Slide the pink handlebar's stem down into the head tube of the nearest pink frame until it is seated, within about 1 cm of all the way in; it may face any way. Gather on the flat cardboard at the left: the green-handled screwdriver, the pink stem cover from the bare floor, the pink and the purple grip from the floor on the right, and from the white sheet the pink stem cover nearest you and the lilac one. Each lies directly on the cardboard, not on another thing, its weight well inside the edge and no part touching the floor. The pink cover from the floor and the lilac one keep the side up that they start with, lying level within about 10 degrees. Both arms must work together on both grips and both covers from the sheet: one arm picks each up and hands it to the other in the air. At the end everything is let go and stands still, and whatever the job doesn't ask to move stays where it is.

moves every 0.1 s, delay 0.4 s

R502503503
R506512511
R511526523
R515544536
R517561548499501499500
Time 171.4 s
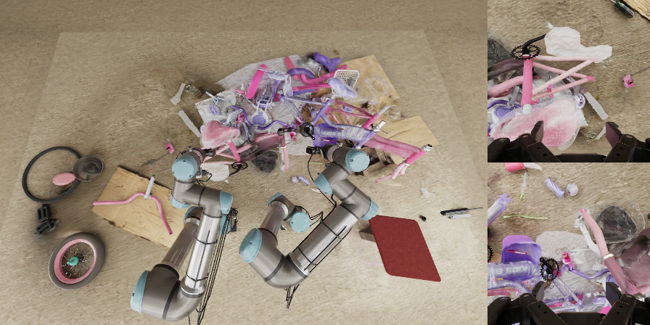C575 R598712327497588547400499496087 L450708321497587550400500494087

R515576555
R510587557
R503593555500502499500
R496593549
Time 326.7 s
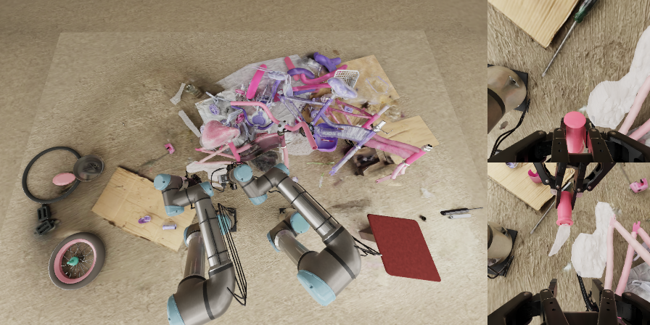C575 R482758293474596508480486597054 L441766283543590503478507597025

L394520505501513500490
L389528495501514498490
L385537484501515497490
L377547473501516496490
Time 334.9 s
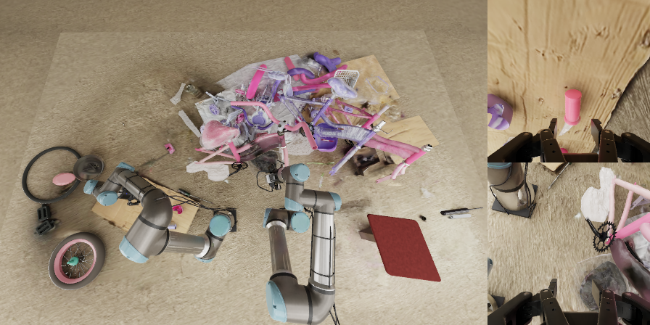C575 R540748292474596509480486597054 L345796268549586488523500597052

L512498508499501503500
L525496516497503506500
L541493525496505511500
L558492530495507515500
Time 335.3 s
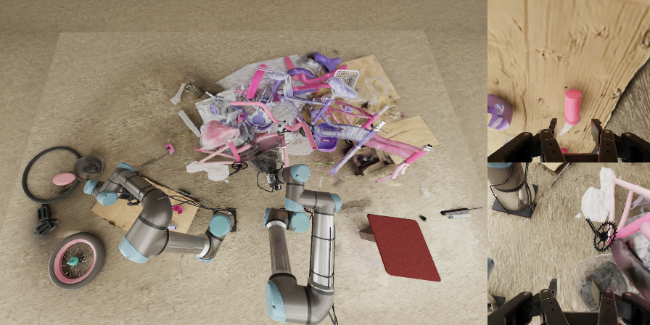C575 R540748292474596509480486597054 L345796268549586488523500597052

L573492532495508519500
L585495530495509522500
L592498524497509524500
L595503516499508525500
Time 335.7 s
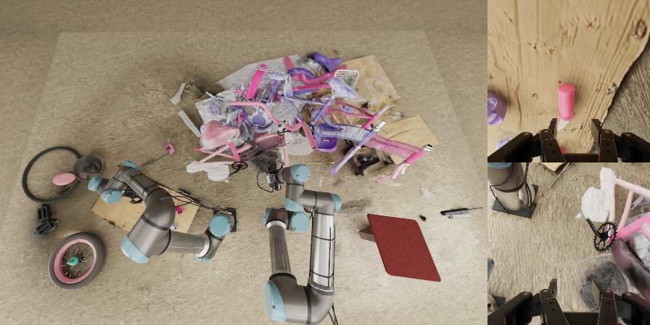C575 R540748292473596509480486597054 L352795272544589485526504597052

L593508507501508526500
L587513498504507525500
L578517491506506523500
L566518487507505520500
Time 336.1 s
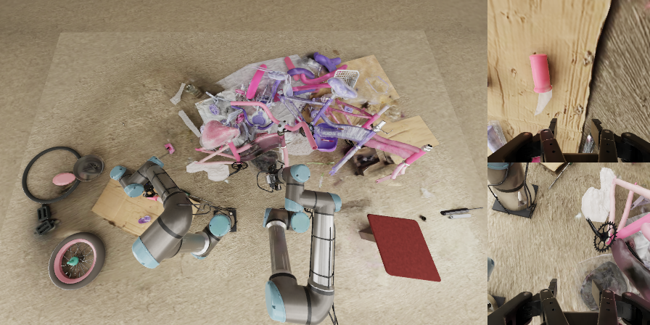C575 R540748292473596509480486597054 L372794279525594479532513594052

L552517486507504516500
L536514488505503511500
L522510492504502507500
L512506495502501504500
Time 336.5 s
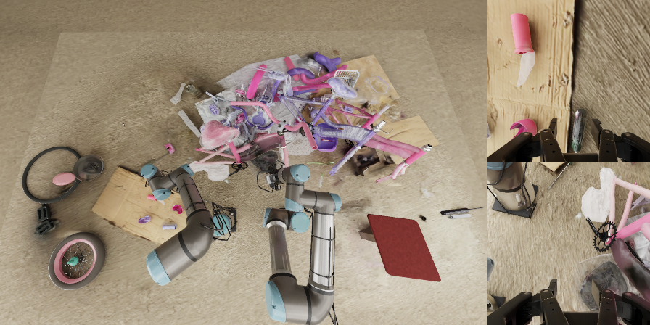C575 R540748292473596509480486597054 L393797279505598481534517593052

L506503498
L503501499
hold
hold
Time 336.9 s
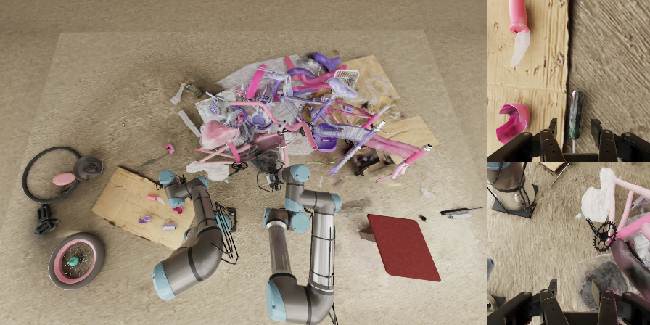C575 R540748292473596509480486597054 L401800276496599485535516592052

hold
hold
hold
hold
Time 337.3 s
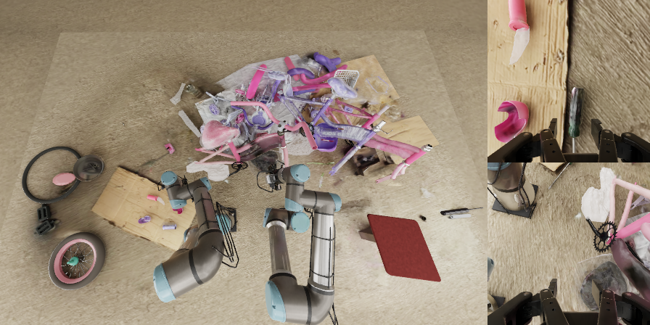C575 R540748292474596509480486597054 L402801276495599485535516592052

L499511501
L498531500
L497541499500501500500
L498537498
L499526498
L499515498
L500508499
L500504499
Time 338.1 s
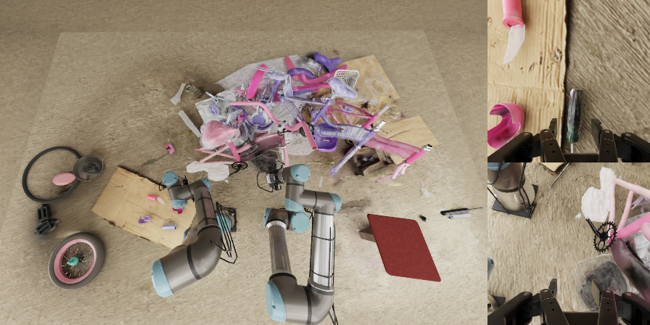C575 R540748292474596509480486597054 L402807276494599485535516592052

L500502499
hold
hold
hold
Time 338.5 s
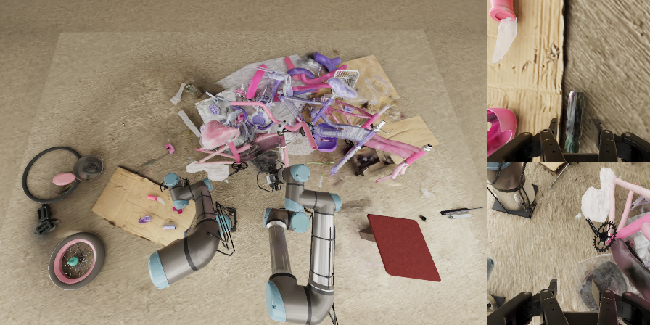C575 R540748292474596509480486597054 L401811276494599486535516592052

L500500500500500500460
L500500500500500500460
L500500501500500500460
hold
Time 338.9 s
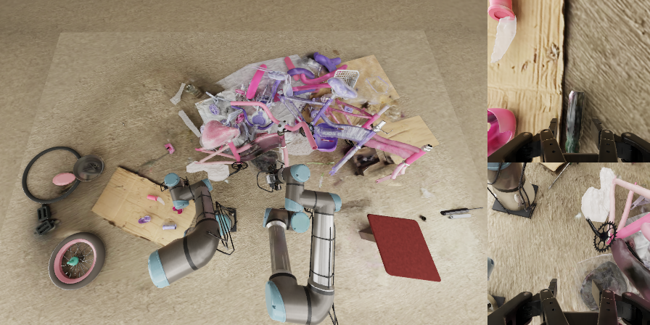C575 R540748292474596509480486597054 L401811276494599485535516592052

L500500501500500500463
L500500501500500500475
L500500501500500500476
L500500501500500500476
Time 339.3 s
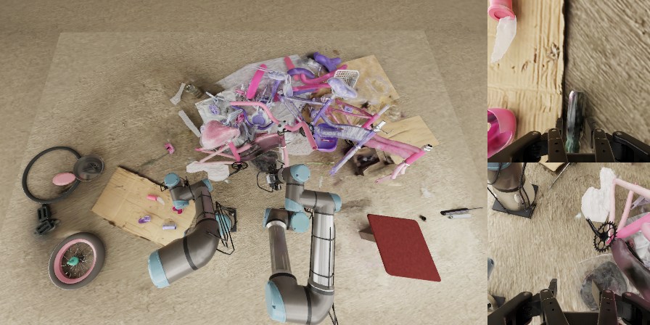C575 R540748292474596509480486597054 L401811276494599485535516592024

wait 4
L500493501
L500488502
L501482502
L501481502
L501479503
L501478503
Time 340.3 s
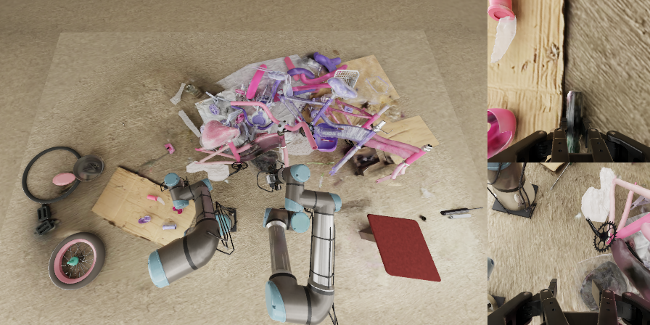C575 R540748292474596509480486597054 L401811276494599485536516592024

L501476503
L501478503
L500483502
L500489502
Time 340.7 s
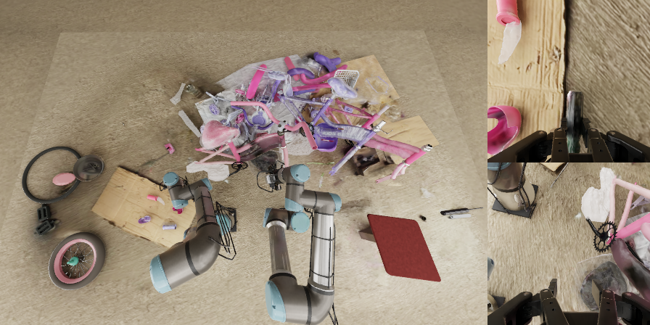C575 R540748292474596509480486597054 L402806276494599485536516592024

L500494501
L500497501
L500498501
hold
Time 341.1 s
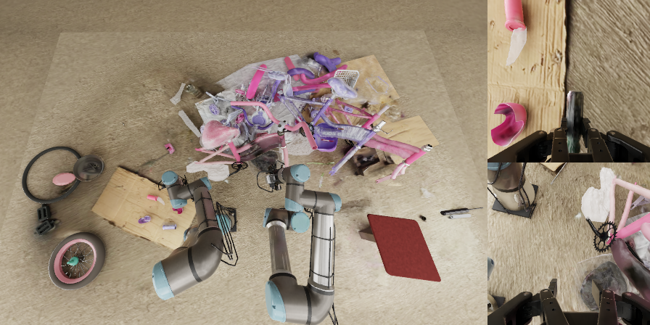C575 R540748292474596509480486597054 L402801276494599485536516592024

hold
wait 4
L497499502
L490496508500502500490
L477491517501505499490
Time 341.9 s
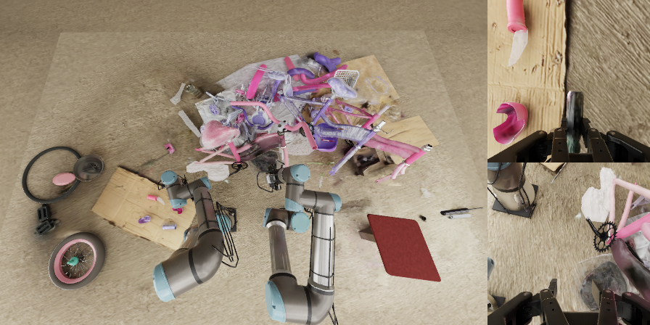C575 R540748292474596509480486597054 L402800277494599485535516592024

L461486526501508499490
L443482535501512499490
L424479541501515499490
L405479544501518499490
L387480543501520499490
L372484538501522499490
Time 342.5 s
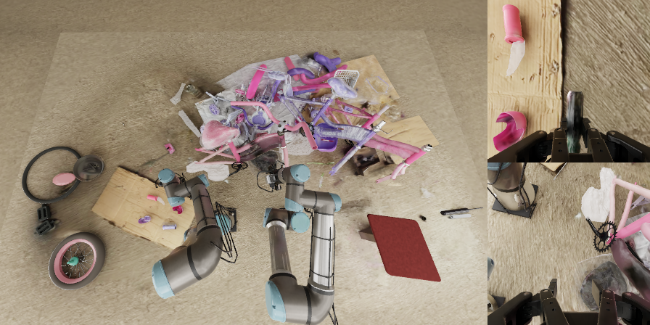C575 R540748292474596509480486597054 L396798282494599487540515591024

L397490526501517499490
L388494518501518500490
L380499509500519500490
L366503500500520501490
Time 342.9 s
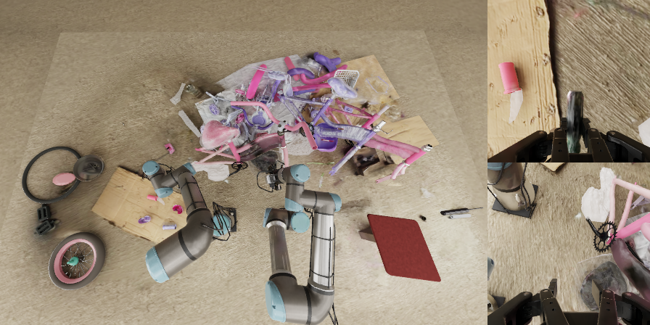C575 R540748292474596509480486597054 L373792293493599489553513584024

L392505497500516501490
L388509487499517501490
L388513479499517501490
L385517470498517501490
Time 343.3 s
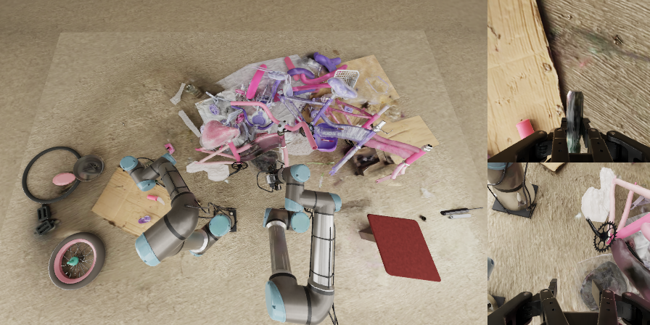C575 R540748292474596509480486597054 L345790298492599491565512575024

L387519464498517501490
L398520461498515501490
L416519463498513501490
L438516469498510501490
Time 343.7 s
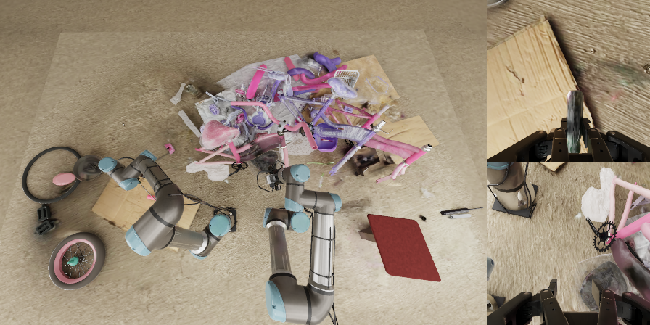C575 R540748292474596509480486597054 L317792295490599492575513564024

L460512478499506501490
L477508486499504500490
L488505492
L494503496
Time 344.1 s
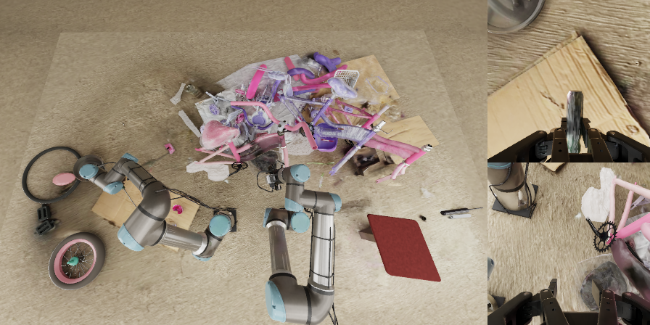C575 R540748292474596509480486597054 L294796287488599492582515555024

L498503497
L499502498
L500502499
hold
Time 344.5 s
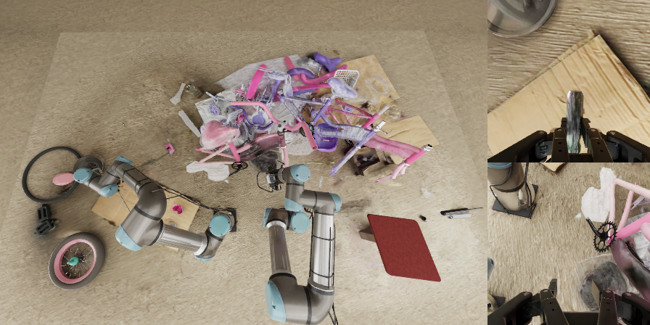C575 R540748292474596509480486597054 L288798284487599492584515552024

hold
L500506500
L500511500
L500516500
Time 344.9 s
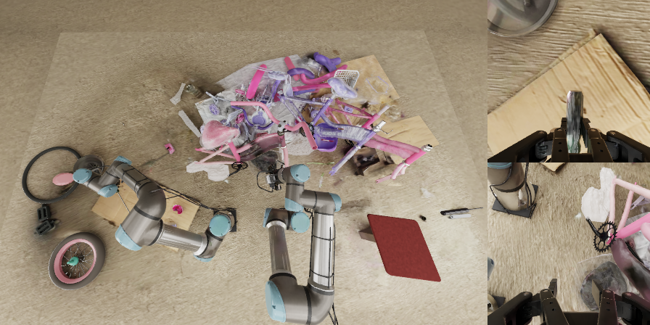C575 R540748292474596509480486597054 L288798284487599492584515552024

L501519500
L501520500
L501521500
L500518500
L500516500
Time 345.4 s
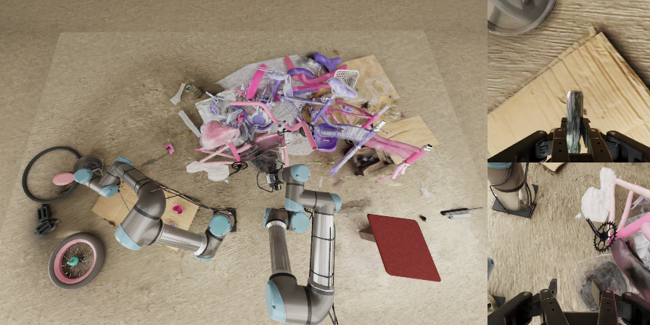C575 R540748292474596509480486597054 L288801284487599492584515552024

L500514500
L501513500
L501510500
L501507500
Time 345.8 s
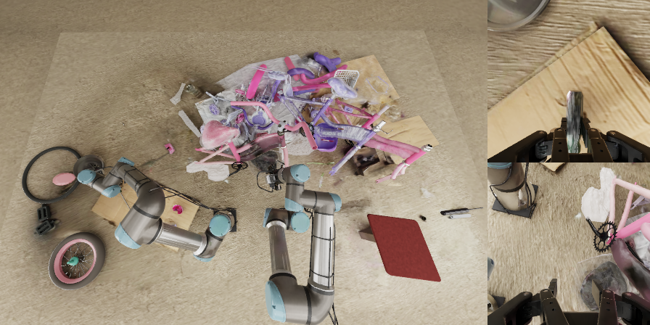C575 R540748292474596509480486597054 L288806284487599492584515552024

L501504500500500501540
L501502500500500501540
L500501500500500500540
L500500501500500500540
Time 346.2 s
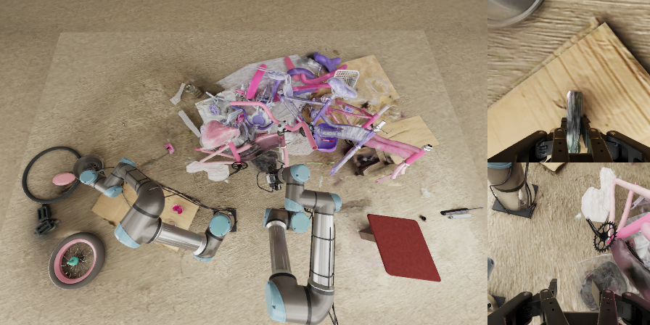C575 R540748292474596509480486597054 L288808284487599491584515552024

L500499501500500500534
L500498501500500500518
hold
hold
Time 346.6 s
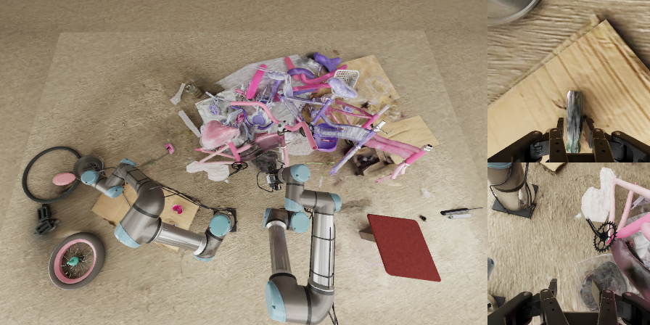C575 R540748292474596509480486597054 L288809283487599491584516552050

hold
hold
hold
hold
